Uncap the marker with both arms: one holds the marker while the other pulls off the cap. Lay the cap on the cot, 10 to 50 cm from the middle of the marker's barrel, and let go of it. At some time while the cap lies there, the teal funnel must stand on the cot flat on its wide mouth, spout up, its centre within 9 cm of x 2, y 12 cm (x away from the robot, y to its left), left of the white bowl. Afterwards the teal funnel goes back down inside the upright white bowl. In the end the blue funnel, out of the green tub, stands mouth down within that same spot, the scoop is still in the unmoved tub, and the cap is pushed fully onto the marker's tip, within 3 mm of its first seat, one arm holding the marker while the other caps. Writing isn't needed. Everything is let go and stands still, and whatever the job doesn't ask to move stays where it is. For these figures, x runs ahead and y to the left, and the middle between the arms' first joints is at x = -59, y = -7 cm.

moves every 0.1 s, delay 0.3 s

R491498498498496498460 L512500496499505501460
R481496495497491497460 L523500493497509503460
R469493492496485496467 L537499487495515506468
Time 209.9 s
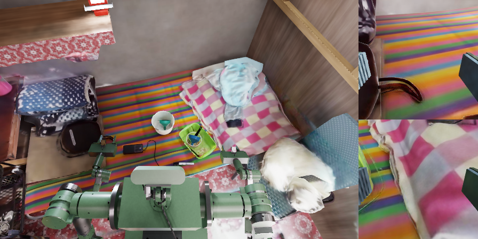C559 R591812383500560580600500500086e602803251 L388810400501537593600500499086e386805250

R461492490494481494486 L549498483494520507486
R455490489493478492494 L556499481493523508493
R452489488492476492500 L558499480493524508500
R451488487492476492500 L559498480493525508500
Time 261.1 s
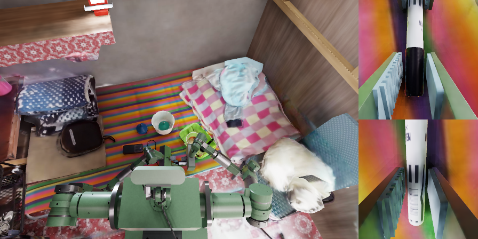C559 R523840364489599500498500600027e603792333 L505840365558582501502500400029e404806307

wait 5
R501490500 L495492500
R502481500 L489484500
R503468500 L481473500
R504458500 L475466500
R504456501 L474465500
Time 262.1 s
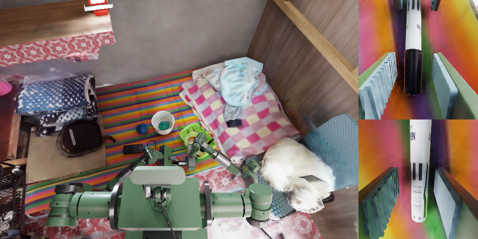C559 R523838363489599499498500600033e603791334 L504837365558581501502500400034e404806307

R504457501 L475466500
R503467501 L481474500
R502477501 L486482500
R501489501e504489511 L493492500
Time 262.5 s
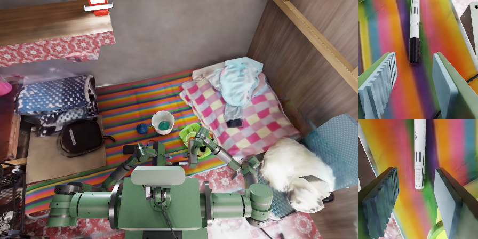C559 R525821363489599499498501600033e601788340 L494824364558581501502499400034e400805310

R500497501e505492508 L498498501
hold
hold
hold
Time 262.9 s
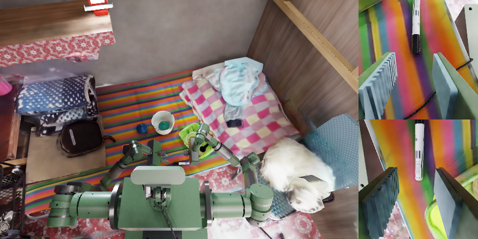C559 R525813363489599499498500600033e600784345 L489817364558581501502500400034e397804312

hold
hold
hold
hold
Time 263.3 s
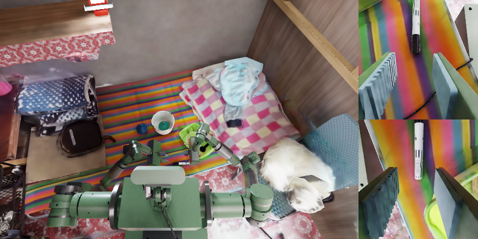C559 R525813364489599499498500600033e601783345 L489817364558581501502500400034e397804312

hold
hold
hold
hold
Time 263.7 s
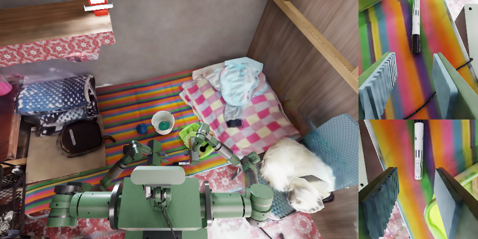C559 R525813364489599499498500600033e601783345 L489817364558581501502500400034e397804312

hold
hold
hold
hold
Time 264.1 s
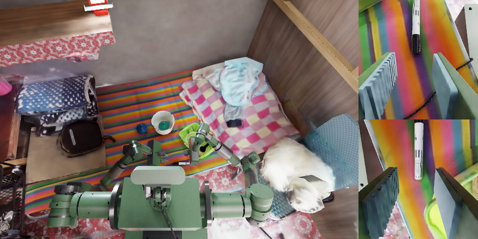C559 R525813364489599499498500600033e601783345 L489817364558581501502500400034e397804312

done
